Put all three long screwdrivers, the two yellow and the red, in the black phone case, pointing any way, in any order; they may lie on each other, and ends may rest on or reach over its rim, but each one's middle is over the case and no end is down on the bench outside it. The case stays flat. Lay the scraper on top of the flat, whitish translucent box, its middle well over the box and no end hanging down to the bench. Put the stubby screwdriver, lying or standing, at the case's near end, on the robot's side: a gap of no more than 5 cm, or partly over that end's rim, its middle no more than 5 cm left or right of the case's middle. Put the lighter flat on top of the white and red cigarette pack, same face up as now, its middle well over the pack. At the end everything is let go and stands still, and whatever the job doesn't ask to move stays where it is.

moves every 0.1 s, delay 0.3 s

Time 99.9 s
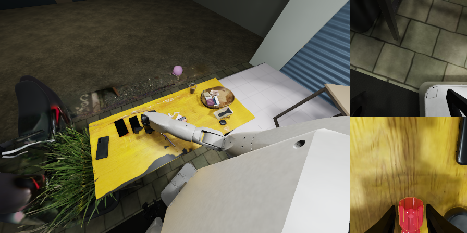C560 R447709329487599495456499590035e552648287 L444806196458582540570501571089e486654178 E455560

R500490500
R500479500
R501469502
R503466505
R503465508e505499507
R503464508e503499506
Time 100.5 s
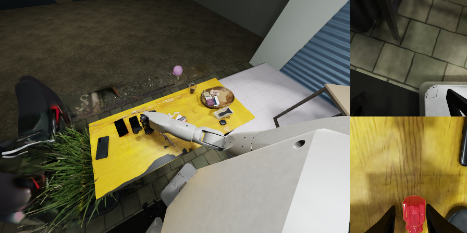C560 R447705327487599492456501590035e553648287 L444806196458582540570501571089e486654178 E455560

R501479504
R499493499
hold
hold
hold
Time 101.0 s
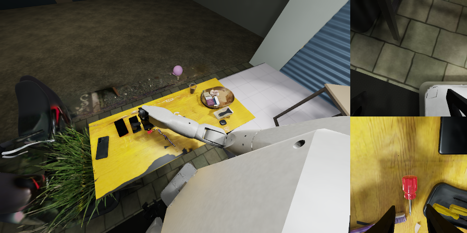C560 R448690329487599493456500590035e555647290 L444806196458582540570501571089e486654178 E455560

hold
hold
hold
hold
hold
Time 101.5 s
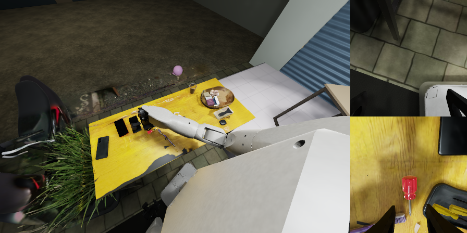C560 R448690329487599494456500590035e555647290 L444806196458582540570501571089e486654178 E455560

hold
hold
hold
hold
hold
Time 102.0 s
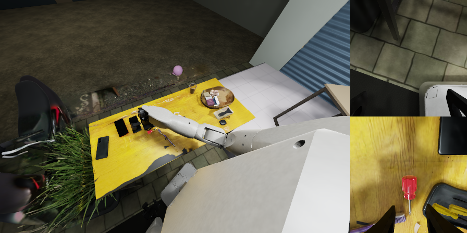C560 R448690329487599494456500590035e555647290 L444806196458582540570501571089e486654178 E455560

done
